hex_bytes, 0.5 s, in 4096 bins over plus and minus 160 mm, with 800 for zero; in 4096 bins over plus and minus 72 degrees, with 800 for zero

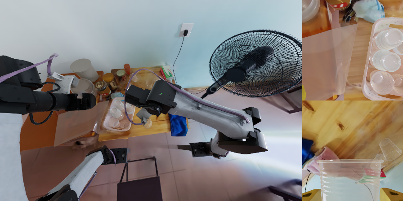R 30 419 202, 6 88 48, -76 -27 59, 51. L -301 351 173, -2 89 46, 100 -1 6, 94. Camera 638, 3 89 46, 100 -3 0

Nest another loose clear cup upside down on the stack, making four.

B357C16236F35AA540821800800800800800800014
